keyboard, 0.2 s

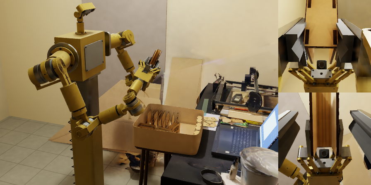R 79 447 1747, 34 -25 91, 89 41 -22, 54. L 87 460 1801, 13 -68 -72, -88 -41 22, 28. Camera 903, 0 34 94, 100 0 0

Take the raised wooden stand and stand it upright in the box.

R> r1 x36 L> x10
